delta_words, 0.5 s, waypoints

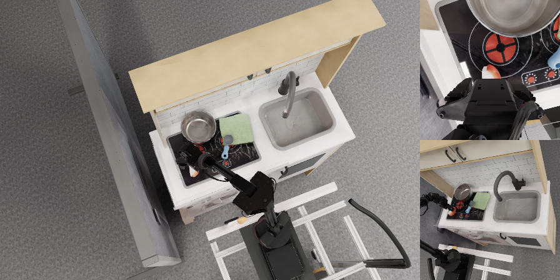R -55 1224 307, 1 100 0, 100 -1 9, 52. Camera 1341, 0 95 30, 100 0 0

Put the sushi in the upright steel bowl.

R right 4 up 2 near 3 ccw 1
